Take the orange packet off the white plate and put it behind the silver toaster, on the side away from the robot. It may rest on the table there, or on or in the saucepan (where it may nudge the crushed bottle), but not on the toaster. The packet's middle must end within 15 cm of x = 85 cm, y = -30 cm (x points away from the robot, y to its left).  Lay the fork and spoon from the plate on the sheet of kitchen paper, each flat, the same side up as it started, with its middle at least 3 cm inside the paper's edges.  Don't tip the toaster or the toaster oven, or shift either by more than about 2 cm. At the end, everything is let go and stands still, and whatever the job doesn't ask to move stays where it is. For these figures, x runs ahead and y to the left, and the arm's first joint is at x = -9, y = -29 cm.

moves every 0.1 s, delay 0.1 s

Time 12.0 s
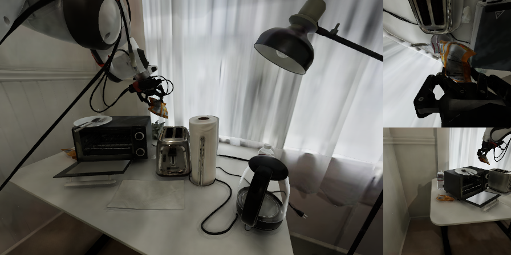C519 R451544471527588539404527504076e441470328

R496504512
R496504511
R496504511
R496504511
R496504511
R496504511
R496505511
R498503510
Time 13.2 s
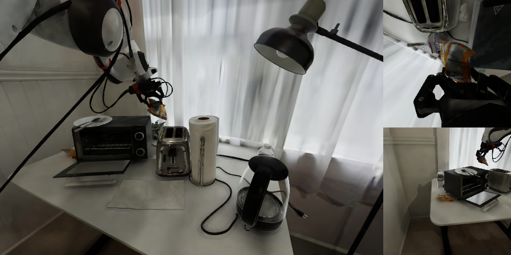C519 R449546473525588539403525504076e441473329

R504495505
R504495504
R503496504
R503496504
R503496504
R504496504
R504495504
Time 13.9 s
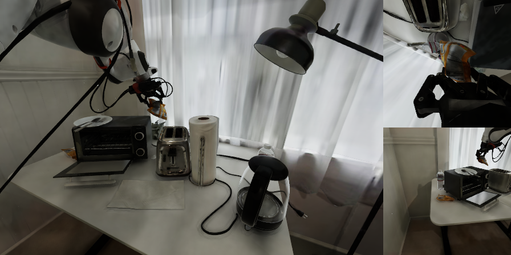C519 R449546473525588540403525504076e441473329

R503496503
R502498502
hold
hold
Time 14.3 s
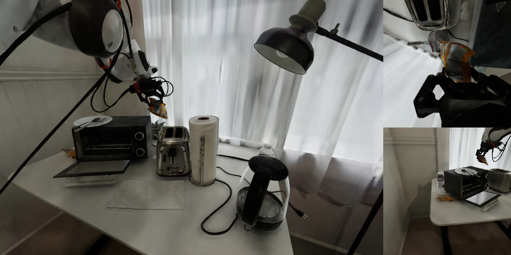C519 R450545474525588540403525504076e441473330

hold
R502499500
R502499500
hold
hold
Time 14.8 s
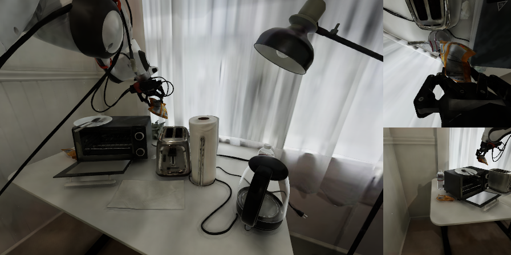C519 R450545475525588540403526504076e441474330

hold
hold
R508507501498497499490
R516514503498494498490
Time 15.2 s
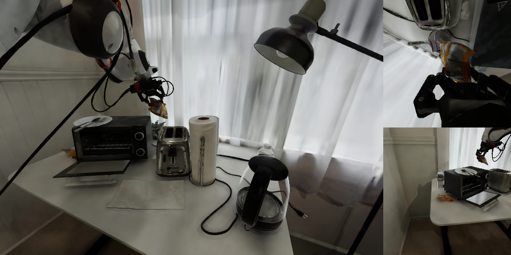C519 R450545474525588540403526503076e441474330

R525523507497490498490
R532529509497488497490
R533529511498487498490
R534530514499486498490
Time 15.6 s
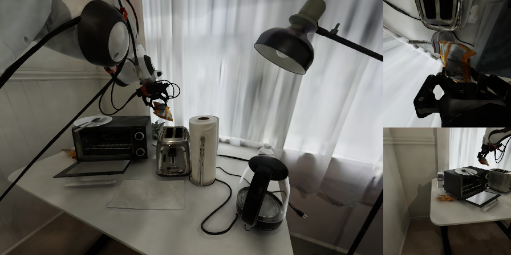C519 R457551475525589537405529493076e443478332

R533529516499485498490
R531529517500485498490
R527532517500487499490
R523536516501488500490
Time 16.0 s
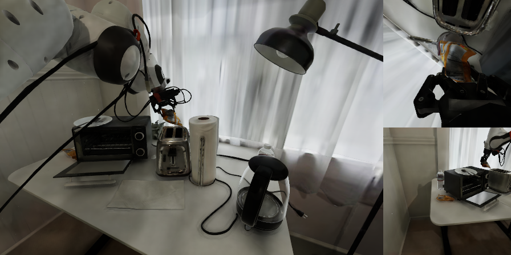C519 R468561476524590536408533478076e447486335

R518533515502490501490
R512535514503494501490
R508534512503497502490
R505532510504498502490
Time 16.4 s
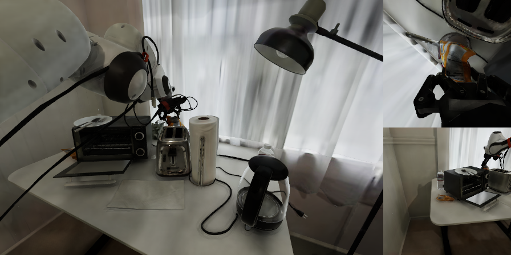C519 R474573478521591536411533470076e449495338

R503520510504499501490
R503516509504499501490
R504512508504500500490
R504512507504500500490
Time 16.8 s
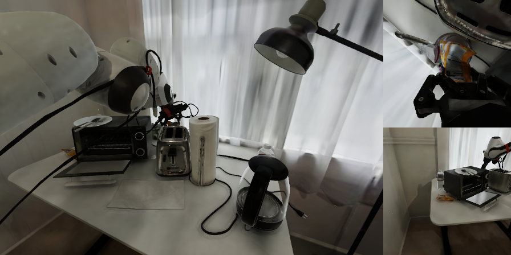C519 R474582479519591536410531469076e450501339

R503511507504500499490
R503510507504500499490
R503508507504500499490
R503507506504500499490
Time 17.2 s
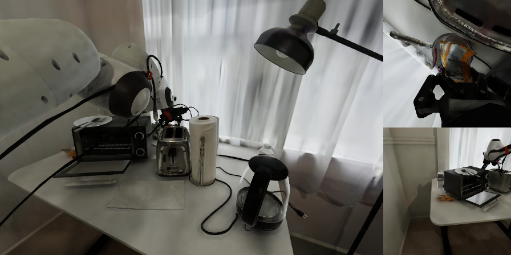C519 R474585479519591536410531469076e450503340

R504507506504500499490
R504507506503500499490
R504505506503500499490
R503502506504500499490
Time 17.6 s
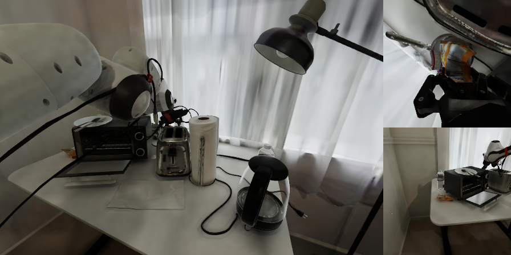C519 R475588479519591536410531469076e450505340

R503500506504500499490
R504498505503500499490
R504498505503500499490
R504498505503500499490
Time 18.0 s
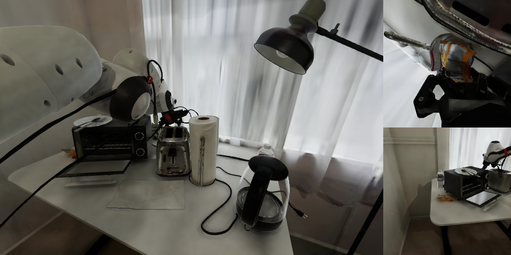C519 R475589480519591537410531469076e450506340

R503499505503500499490
R503499504503500499490
R503499504503500499490
R503498504503500499490
R503498504503500499490
R503498504503500499490
R503498504503500499490
R503498504503500499490
R503499504
R503500502
R502501501
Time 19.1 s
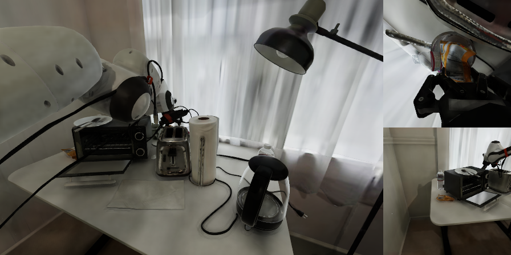C519 R475588480519590538411532469076e450506340

hold
hold
hold
R501500500501501500514
R501500500501501500512
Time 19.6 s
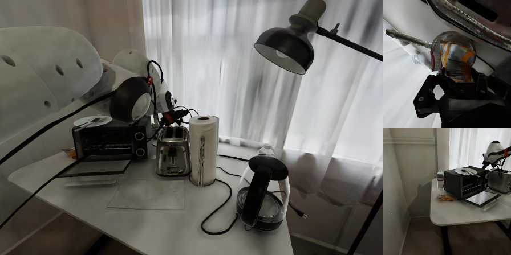C519 R475588481520590539411533469076e450506340

R501500499500501500512
R501501499500501500505
hold
hold
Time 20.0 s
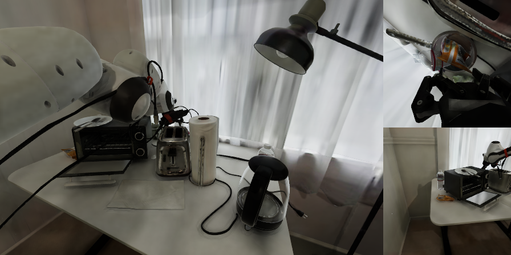C519 R475588481520590539411533469088e450506340

hold
hold
hold
hold
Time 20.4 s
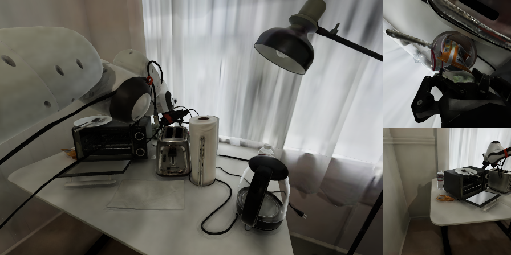C519 R475588481520590539411533469088e450506340

hold
R498489494
R496478489
R489458482499501501500
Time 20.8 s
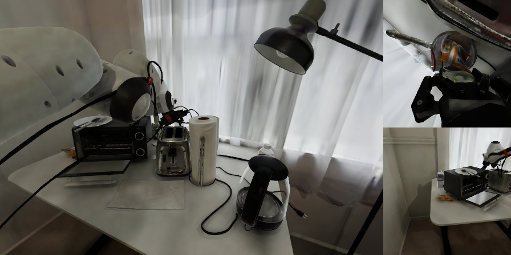C519 R475588481520590540411534470088e450505340

R483441473497502502500
R475429467495505504500
R470426461492507505500
R464429455489508507500
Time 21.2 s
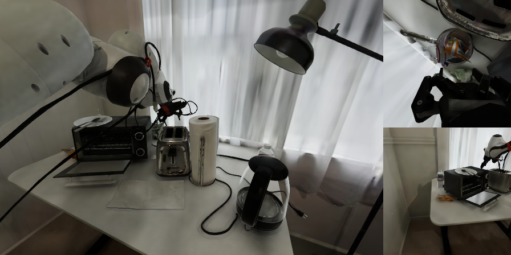C519 R473572480521589541409533474088e450494337

R459433453488509507500
R451443452489509507500
R444451451489509507500
R434466451489509507489
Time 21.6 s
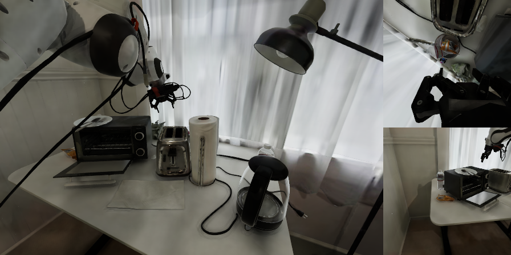C519 R461550471518593532405525482088e445478331

R428478450489509507489
R424487451489509507486
R424493451490509506494
R425494452490509506490
